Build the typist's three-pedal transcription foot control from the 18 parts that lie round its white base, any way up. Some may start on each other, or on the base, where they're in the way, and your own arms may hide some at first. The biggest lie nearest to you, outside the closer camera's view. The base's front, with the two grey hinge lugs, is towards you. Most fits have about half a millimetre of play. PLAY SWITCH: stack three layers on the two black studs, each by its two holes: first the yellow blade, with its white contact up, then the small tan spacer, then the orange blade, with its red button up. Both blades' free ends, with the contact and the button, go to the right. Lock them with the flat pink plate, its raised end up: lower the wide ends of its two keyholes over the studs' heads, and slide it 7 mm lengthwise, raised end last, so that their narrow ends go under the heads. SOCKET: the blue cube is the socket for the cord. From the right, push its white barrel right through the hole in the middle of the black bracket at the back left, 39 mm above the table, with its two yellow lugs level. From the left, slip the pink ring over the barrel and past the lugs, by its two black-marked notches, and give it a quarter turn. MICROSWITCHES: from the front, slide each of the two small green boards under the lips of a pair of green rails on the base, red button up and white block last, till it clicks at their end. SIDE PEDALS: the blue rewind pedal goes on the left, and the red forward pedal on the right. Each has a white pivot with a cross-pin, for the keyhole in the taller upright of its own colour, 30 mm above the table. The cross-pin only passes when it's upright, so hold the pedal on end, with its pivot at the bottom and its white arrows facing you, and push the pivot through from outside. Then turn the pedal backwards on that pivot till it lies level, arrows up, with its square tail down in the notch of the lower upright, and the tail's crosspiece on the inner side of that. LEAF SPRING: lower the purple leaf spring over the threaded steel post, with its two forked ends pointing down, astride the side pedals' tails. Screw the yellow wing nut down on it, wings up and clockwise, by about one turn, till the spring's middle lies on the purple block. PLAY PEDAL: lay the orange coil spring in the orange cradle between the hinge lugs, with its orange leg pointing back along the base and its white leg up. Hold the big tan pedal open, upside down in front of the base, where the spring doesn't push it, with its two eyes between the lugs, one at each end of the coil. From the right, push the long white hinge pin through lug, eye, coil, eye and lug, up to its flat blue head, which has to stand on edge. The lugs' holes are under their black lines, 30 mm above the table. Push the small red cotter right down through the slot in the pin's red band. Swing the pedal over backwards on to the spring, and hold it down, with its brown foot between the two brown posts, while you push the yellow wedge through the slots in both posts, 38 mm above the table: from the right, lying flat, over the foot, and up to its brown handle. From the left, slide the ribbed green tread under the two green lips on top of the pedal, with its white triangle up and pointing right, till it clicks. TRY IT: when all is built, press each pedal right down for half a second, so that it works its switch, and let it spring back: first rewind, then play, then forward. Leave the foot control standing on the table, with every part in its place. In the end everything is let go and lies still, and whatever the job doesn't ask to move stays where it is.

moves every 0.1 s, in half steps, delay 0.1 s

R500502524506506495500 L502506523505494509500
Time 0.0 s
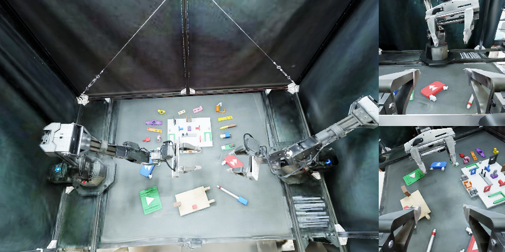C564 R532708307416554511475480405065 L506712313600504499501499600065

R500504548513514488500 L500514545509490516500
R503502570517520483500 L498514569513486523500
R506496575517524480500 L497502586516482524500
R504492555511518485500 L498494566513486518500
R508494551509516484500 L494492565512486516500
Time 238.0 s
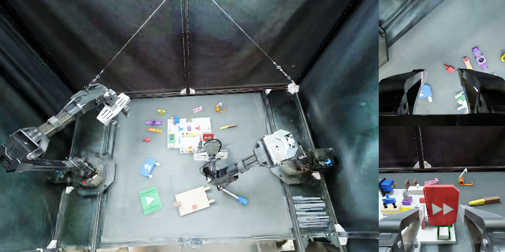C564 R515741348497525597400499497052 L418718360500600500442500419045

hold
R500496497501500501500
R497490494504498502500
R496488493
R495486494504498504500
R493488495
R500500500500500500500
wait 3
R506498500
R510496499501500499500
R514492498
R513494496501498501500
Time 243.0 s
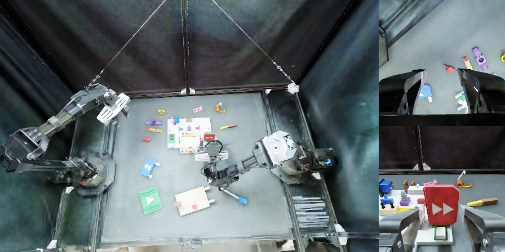C564 R517741348497522598400500497052 L418718360500600500442500419045

R507490496500498503500
R507490496
R505490493500496506500
R503492495500496508500
R497494494498498507500
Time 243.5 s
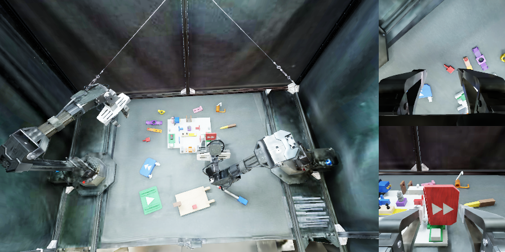C564 R519741349497521598400500497052 L418718360500600500442500419045

R491496492
R492498494
R490498495
R488498495
R489500497
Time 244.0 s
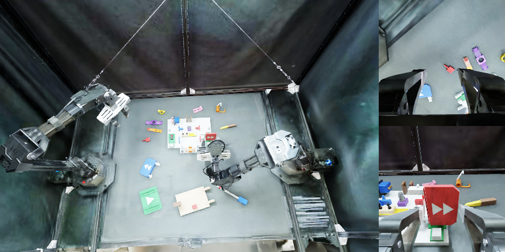C564 R518741349496522598400498496052 L418718360500600500442500419045

R487498498
R489500499
R489500499
R489500499
R489500499
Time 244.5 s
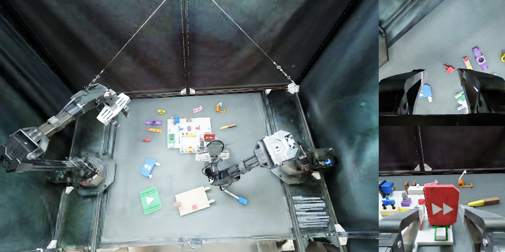C564 R517740348495522597400497496052 L418718360500600500442500419045

R490500501
R489500499
R489498502501502501500
R487498501
R489498499
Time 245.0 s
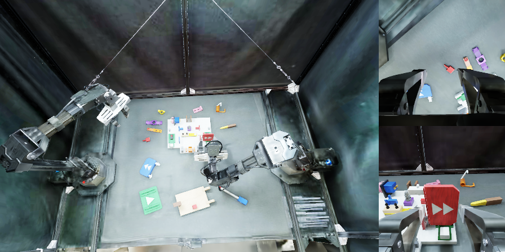C564 R515741348495522598400497496052 L418718360500600500442500419045

R490498501
R490498501
R490498501
R490498501
R490496501
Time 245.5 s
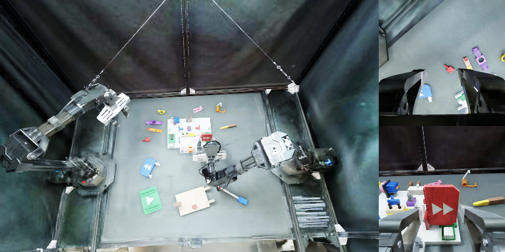C564 R514741348495521598400497496052 L418718360500600500442500419045

R489498502
R487498501
R500500500
R500500500500500500500
hold
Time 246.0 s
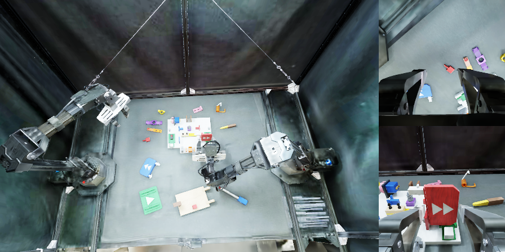C564 R513741348496521598400498497052 L418718360500600500442500419045

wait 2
R501498504494500500500
R505494509492500500500
R508490512487502501500
R509488513489502502500
R509490513484504503500
R508490515479504503500
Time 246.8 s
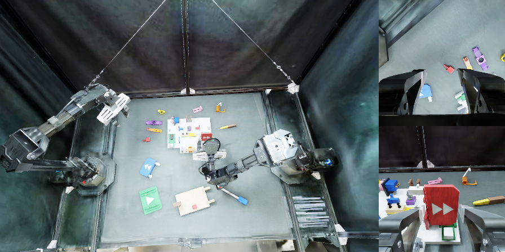C564 R514741349495527596400498496052 L418718360500600500442500419045

R506490516476504503500
R506490516477504502500
R506492516477504502500
R505492514477502502500
R503492516477502502500
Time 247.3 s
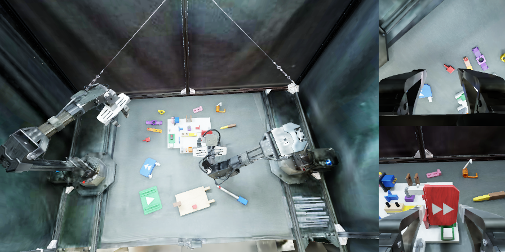C564 R514740350495543590400497496052 L418718360500600500442500419045

R503494516477504502500
R502492514476504503500
R499492514476504503500
R496492514476504503500
R495490512476504506500
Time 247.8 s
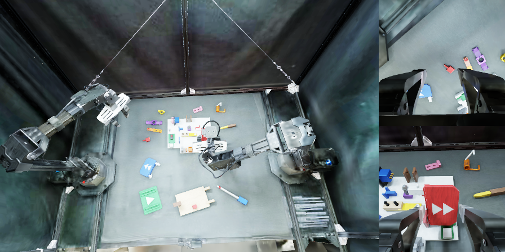C564 R514741352496558581400497496052 L418718360500600500442500419045

R495492512476504506500
R494492514476502506500
R494492511476502503500
R495494512476504503500
R492492509476504506500
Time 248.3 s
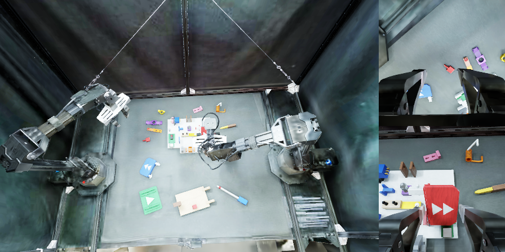C564 R514741354496571570400497497052 L418718360500600500442500419045

R494494511476502506500
R494494511476502506500
R492494509476502506500
R491494508477504504500
R491494508476504503500
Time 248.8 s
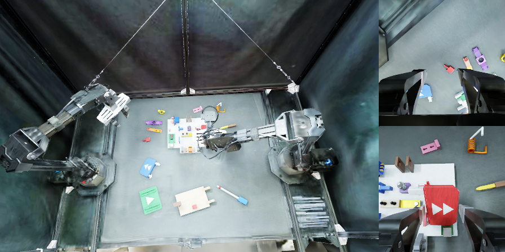C564 R514742355496583556400497498052 L418718360500600500442500419045

R491494508474502504500
R491494508476502506500
R491496508476502506500
R491498508477502504500
R490502507476504503500
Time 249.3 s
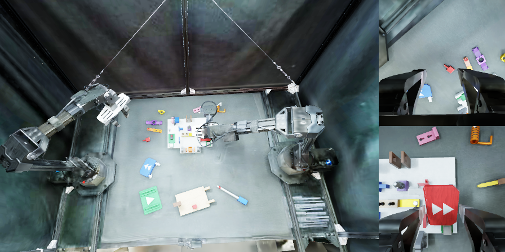C564 R514743356497591540400498499052 L418718360500600500442500419045

R491506505474504501500
R490506504476502503500
R490506504476502503500
R491506505476504503500
R489504502476502503500
